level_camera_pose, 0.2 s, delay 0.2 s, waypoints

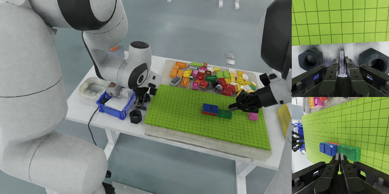R 369 610 500, -68 71 18, 69 70 -18, 1. L -24 694 586, -1 100 -1, -28 -1 -96, 10. Camera 679, 0 74 68, 100 0 0
R592653375432571518569570482001 L494673397499600499472499404010

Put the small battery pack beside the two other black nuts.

R592652375432571518568571482000 L494674397500600500472500404026
